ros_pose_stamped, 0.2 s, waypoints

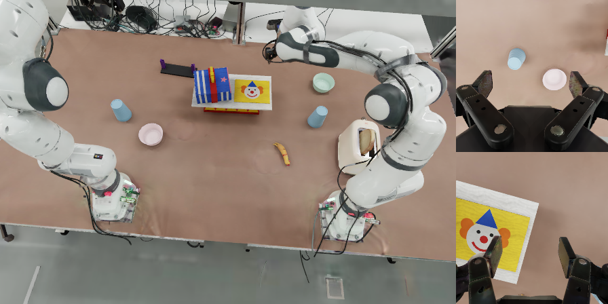R 595 -176 270, 18 7 -98, 29 -96 -1, 60. L 522 499 501, -1 2 -100, -6 -100 -2, 85. Camera -292 -4 1190, 40 2 -92, 8 -100 2
right_pose: {position: {x: 0.5946, y: -0.1761, z: 0.2701}, orientation: {x: -0.985, y: -0.146, z: -0.095, w: 0.020}}
right_gripper: {position: 0.0604}
left_pose: {position: {x: 0.5217, y: 0.4992, z: 0.5013}, orientation: {x: -0.999, y: 0.031, z: 0.007, w: 0.011}}
left_gripper: {position: 0.0850}

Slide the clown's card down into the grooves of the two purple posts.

right_pose: {position: {x: 0.6073, y: -0.1444, z: 0.2441}, orientation: {x: -0.988, y: -0.102, z: -0.112, w: 0.013}}
right_gripper: {position: 0.0597}
